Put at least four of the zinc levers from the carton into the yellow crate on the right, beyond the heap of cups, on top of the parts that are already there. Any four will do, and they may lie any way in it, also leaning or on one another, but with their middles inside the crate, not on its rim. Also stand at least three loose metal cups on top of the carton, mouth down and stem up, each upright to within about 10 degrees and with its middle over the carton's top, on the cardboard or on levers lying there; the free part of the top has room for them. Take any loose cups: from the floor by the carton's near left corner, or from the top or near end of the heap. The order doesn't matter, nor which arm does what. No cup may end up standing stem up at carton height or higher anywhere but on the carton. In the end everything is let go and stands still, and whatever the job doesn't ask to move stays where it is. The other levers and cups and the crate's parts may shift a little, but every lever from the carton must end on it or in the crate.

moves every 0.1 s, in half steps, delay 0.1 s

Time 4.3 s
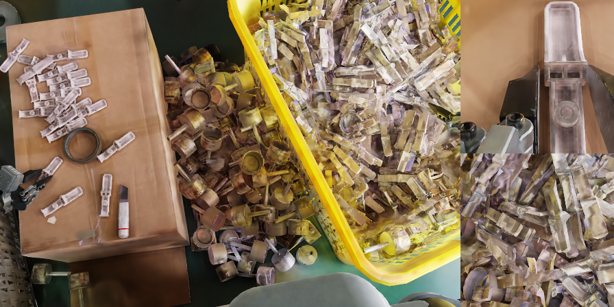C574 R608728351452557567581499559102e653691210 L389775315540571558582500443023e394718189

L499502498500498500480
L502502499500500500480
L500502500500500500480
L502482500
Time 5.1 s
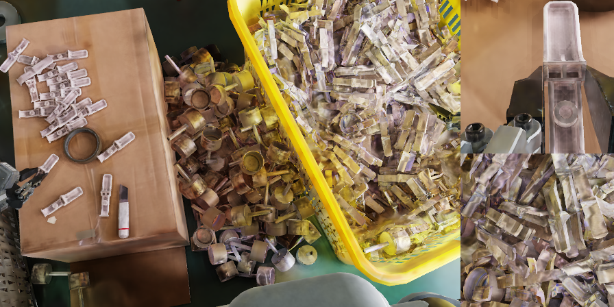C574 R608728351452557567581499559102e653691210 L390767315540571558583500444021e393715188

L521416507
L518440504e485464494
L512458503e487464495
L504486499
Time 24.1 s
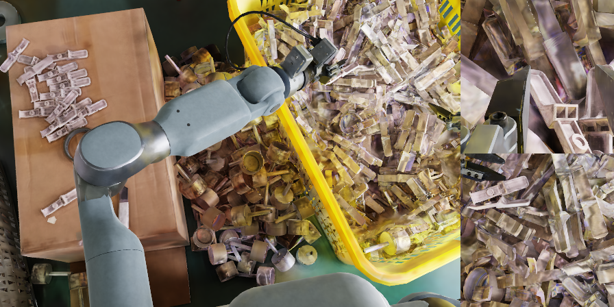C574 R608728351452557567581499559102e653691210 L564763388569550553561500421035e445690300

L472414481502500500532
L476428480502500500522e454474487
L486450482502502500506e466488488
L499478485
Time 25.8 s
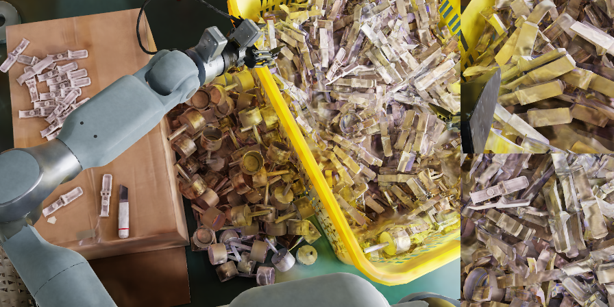C574 R608728351452557567581499559102e653691210 L517745389570546555561503421067e410683282

L286502457503500503500e400498383
L281510433501502506500e407496370
L282510411501502506500e418494358
L285514391498500508500e432490349
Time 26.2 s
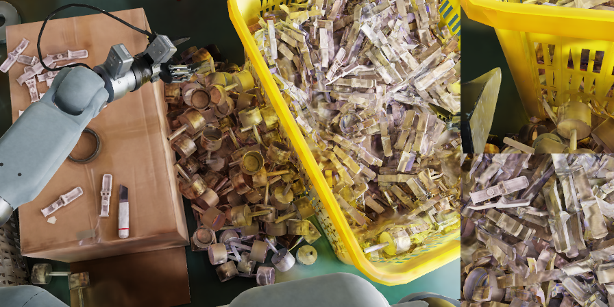C574 R608728351452557567581499559102e653691210 L473745378569547555559507420067e390682257

L299520367493500511500e448488344
L311520350493502513500e463488342
L330520340491502512500e478486345
L348520332487500511500e493486351
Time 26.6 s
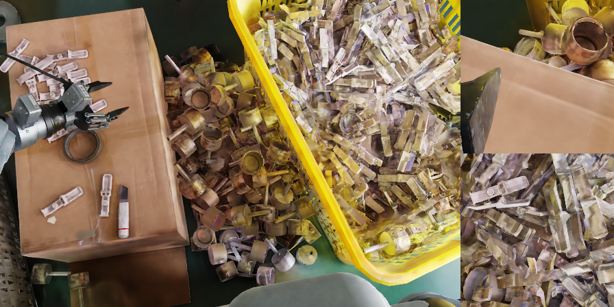C574 R608728351452557567581499559102e653691210 L431749350566555551557508418067e380680225

L369518330488500509500e505484362
L390516335488500509500e515484374
L410518346486500509500e521486390
L433512363486500507500e523488409
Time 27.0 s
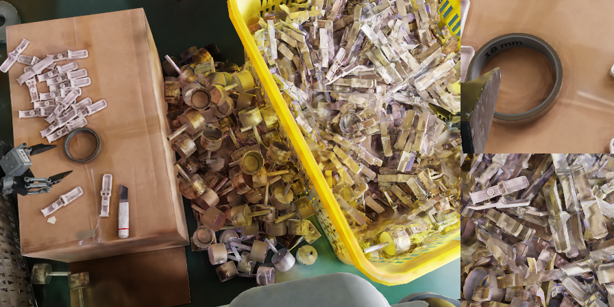C574 R608728351452557567581499559102e653691210 L404753315561565545556504417067e381677198

L452508388490500506500e523490425
L467504419493500504500e518492447
L485504451e511496470
L496502483e505498489
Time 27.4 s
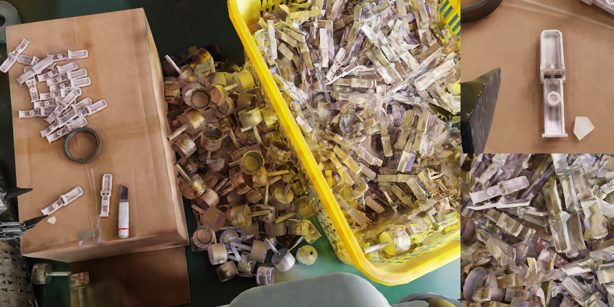C574 R608728351452557567581499559102e653691210 L394754294558570541556501417067e385675184

L501502494
hold
hold
hold
L507516504498500500471
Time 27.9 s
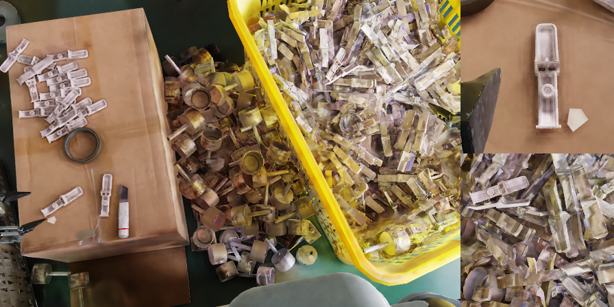C574 R608728351452557567581499559102e653691210 L394754293558570541556501417067e386675183

L514530511498500500471
L522544521498500500480
L525552524500498500495
L524556520
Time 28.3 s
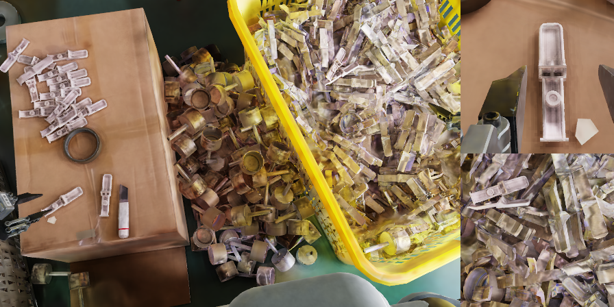C574 R608728351452557567581499559102e653691210 L397760296558571541557501418039e384675186

L520556513
L510550509
L503544503
L498532500
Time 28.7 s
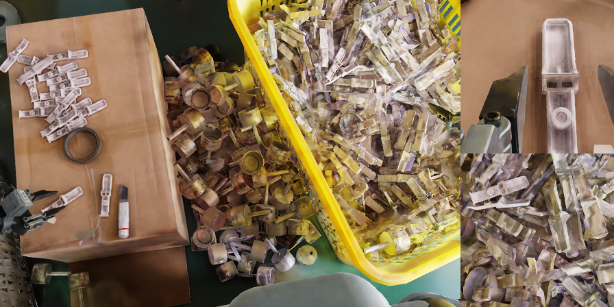C574 R608728351452557567581499559102e653691210 L400771299558570541557501418039e383676192

L499522498
L498510500498500500462
L500504500498500500462
L500502500500498500475
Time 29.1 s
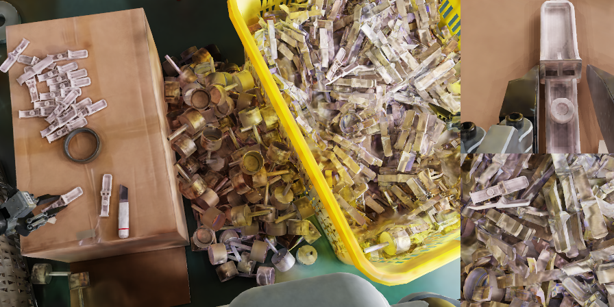C574 R608728351452557567581499559102e653691210 L400774299558571540557500418023e382676194

L498502500500498500481
L498502500500500500480
L500502500500500500481
L500482500
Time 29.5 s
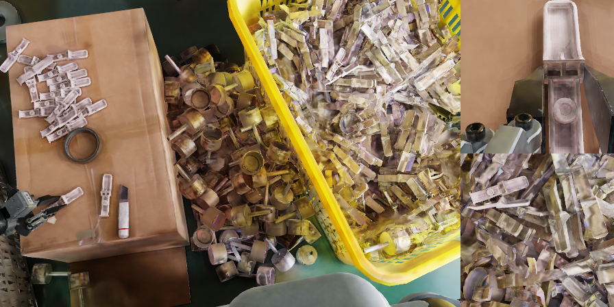C574 R608728351452557567581499559102e653691210 L400774299558571540557500418021e382676193

L502464500
L508434508
L516418510
L520412513
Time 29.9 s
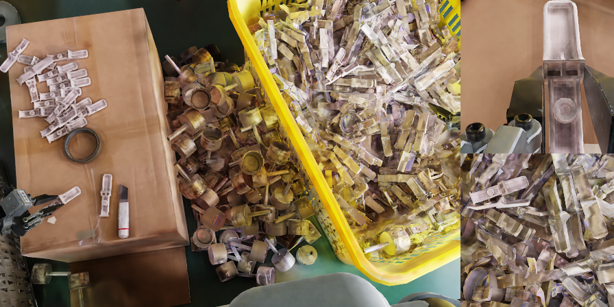C574 R608728351452557567581499559102e653691210 L401766298558571540557499418021e383675190

L522416511
L518436510
L513456507
L505478503
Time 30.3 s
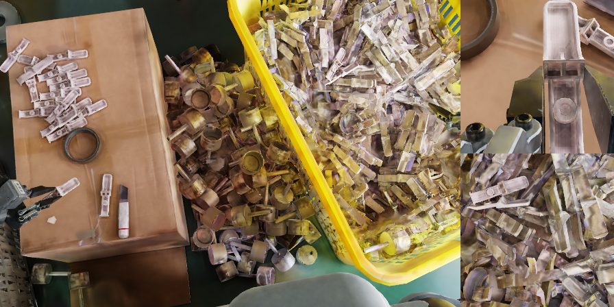C574 R608728351452557567581499559102e653691210 L405753300558571540557500418021e385676186

L501490502
hold
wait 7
L502500509e496500507
L512498529502500499490e493502523
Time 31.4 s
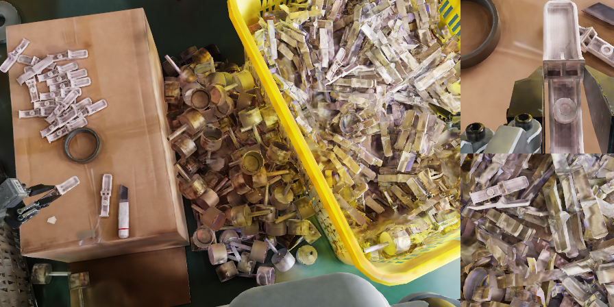C574 R608728351452557567581499559102e653691210 L405751300558571541557500418021e385676186

L527498560505500495490e486504544
L542498584508502494490e481508563
L560498606510502494490e479510581
L576494624512500493490e481510598
